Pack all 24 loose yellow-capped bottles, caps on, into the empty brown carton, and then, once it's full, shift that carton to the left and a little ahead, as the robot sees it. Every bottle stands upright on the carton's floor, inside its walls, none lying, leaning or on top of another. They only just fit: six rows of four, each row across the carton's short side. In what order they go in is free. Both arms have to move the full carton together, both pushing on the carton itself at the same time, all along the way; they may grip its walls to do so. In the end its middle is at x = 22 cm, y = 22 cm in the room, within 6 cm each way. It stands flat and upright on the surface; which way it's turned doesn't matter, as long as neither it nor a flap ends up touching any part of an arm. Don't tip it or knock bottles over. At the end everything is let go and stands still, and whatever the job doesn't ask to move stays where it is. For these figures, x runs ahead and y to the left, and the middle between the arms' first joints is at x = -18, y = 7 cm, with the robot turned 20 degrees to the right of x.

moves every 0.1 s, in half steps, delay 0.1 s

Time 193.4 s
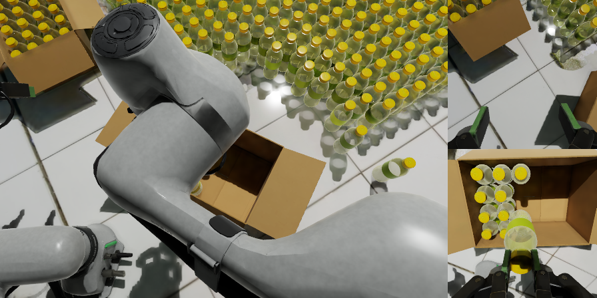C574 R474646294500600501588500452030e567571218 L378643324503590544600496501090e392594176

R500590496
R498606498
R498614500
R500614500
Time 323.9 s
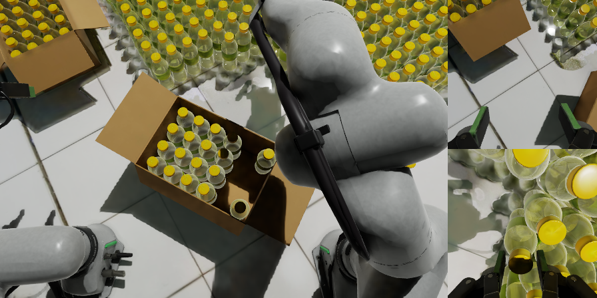C574 R548696395502600500549499587046e542598279 L378643324503590544600496501090e392594176

R498498498
R498496498
hold
hold
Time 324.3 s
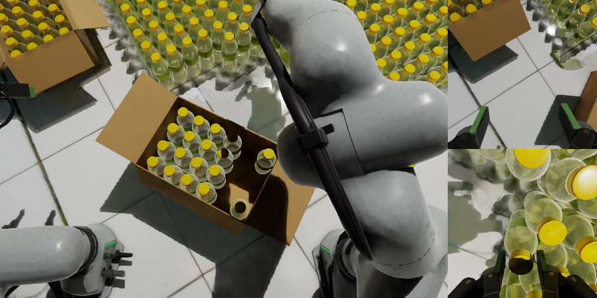C574 R548696395500600500548500588046e542597279 L378643324503590544600496501090e392594176

hold
hold
hold
R500500498500500498460
R502500500500500498460
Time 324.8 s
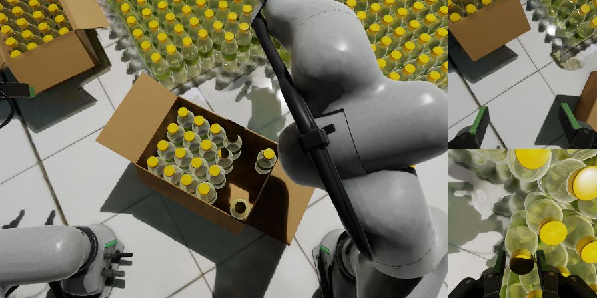C574 R547696394500600500548500588044e543597279 L378643324503590544600496501090e392594176

R502498500500500498460
R502498498500500498466
R502480498500500498470
R502462498500500498470
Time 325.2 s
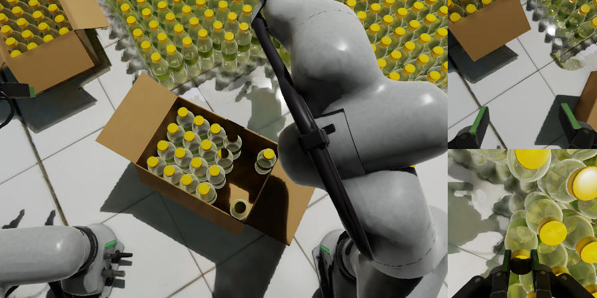C574 R547696394500600500548500588030e543597279 L378643324503590544600496501090e392594176

R500420498500500498470
R500382496
R497334484
R492302472
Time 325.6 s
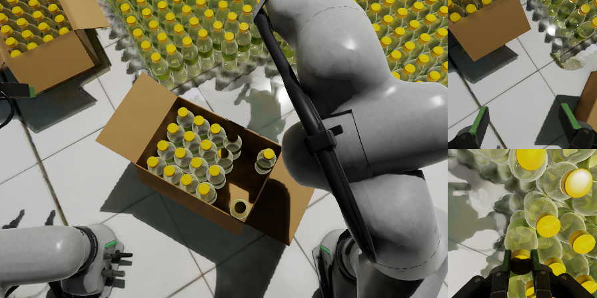C574 R548688395500600501547499588030e544594277 L378643324503590544600496501090e392594176

R483290445
R476294421e531432416
R468318386498506498490e542424390
R459342362496506496490
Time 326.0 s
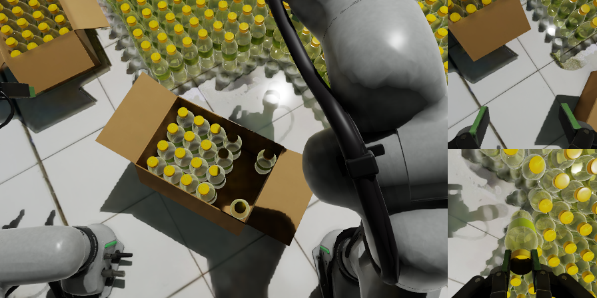C574 R545660389499600502546499589030e550585268 L378643324503590544600496501090e392594176

R460380356498506496490
R465430370494506500490
R472470382492506502490
R480478395494506504490
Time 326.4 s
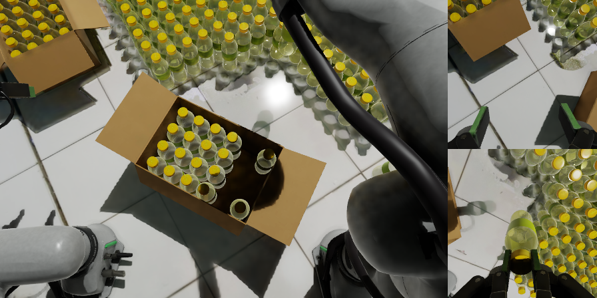C574 R538641369502600502545497589030e559574251 L378643324503590544600496501090e392594176

R488482425496506502490e497488436
R476474397500506498490e428508388
R461462362504508496490
R453454327509506490490
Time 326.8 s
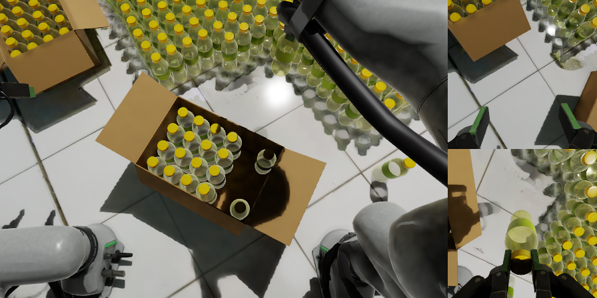C574 R534645355494600494546508588030e562572239 L378643324503590544600496501090e392594176

R452446311513504487490
R457446301517504485490
R461452298517504487490
R463458298517504491490e460594276
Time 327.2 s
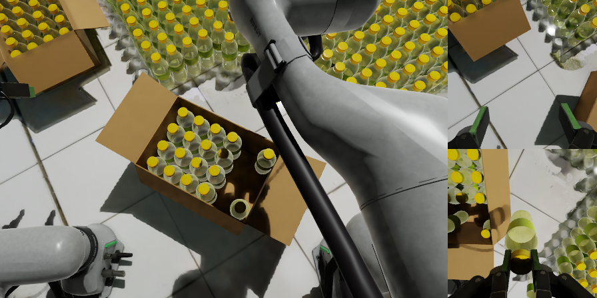C574 R523643327498600493546507588030e552577216 L378643324503590544600496501090e392594176

R463462300516504493490e487600287
R462464308516506497490
R460464316514508499490
R465466336514508501490
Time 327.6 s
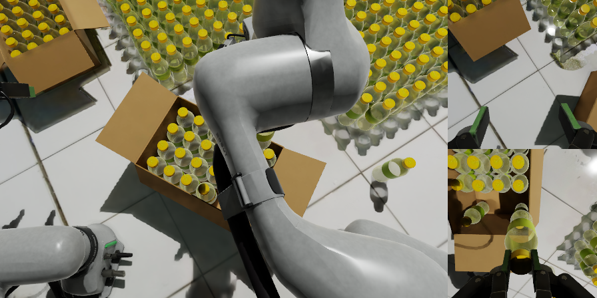C574 R516643300501600495545504589030e550588191 L378643324503590544600496501090e392594176

R468468354512508501490
R474476380512508503490
R479480399510508503490
R486486427508508504490e527554437
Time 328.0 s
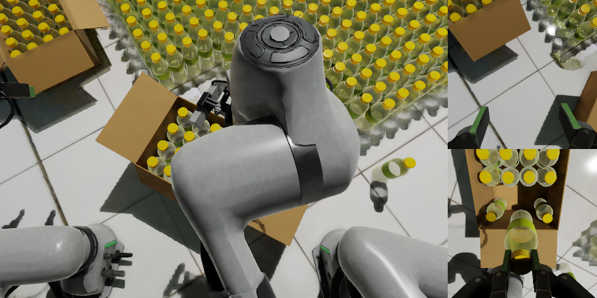C574 R512643283502600497545502589030e553596178 L378643324503590544600496501090e392594176

R491488445508508504490e525542453
R496482464506506504490
R495476474506506504490
R495470482508506504490
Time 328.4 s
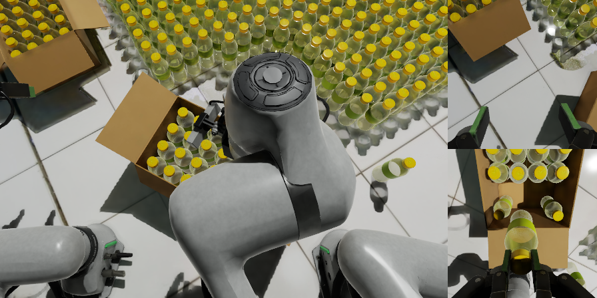C574 R511646277503600497546501589030e556600173 L378643324503590544600496501090e392594176

R493466484508506504490
R491466483508506504490
R491464483508506504490
R491464483508504504490
R491464483508504504490
R491464483508504504490
R491464483508504504490
R491464483508504504490
R491468483508504504490
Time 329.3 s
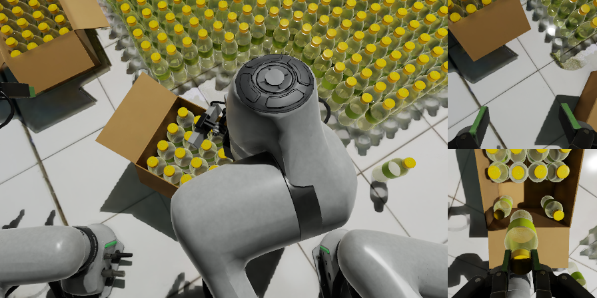C574 R511645277502600499547500588030e556601172 L378643324503590544600496501090e392594176

R495476486504504502490
R497486490
R500494496
R500496498
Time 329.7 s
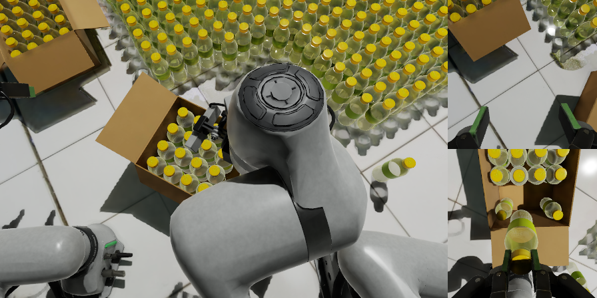C574 R510642275501600501548498588030e557603170 L378643324503590544600496501090e392594176

R500496498
R500496498
R500496498
R500496500
R498496502
R498496502
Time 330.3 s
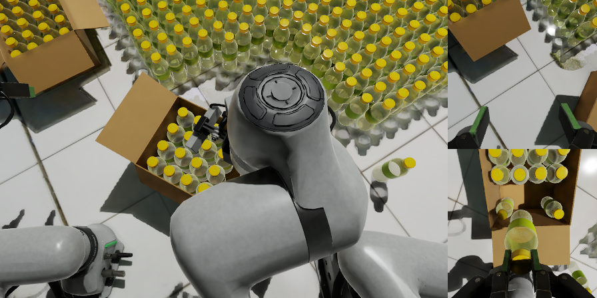C574 R510642275501600501548499588030e557603170 L378643324503590544600496501090e392594176

R498498504
R500498504
hold
R498514502
R498530498
R498558498
R502586500
R508604500
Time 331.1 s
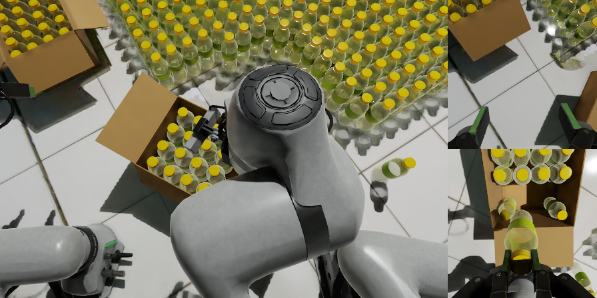C574 R509646273500600498548502587030e557604169 L378643324503590544600496501090e392594176

R514612503506498498490
R518612503508498500490
R518610505510496501490e528532469
R516610507510496501490e527526473
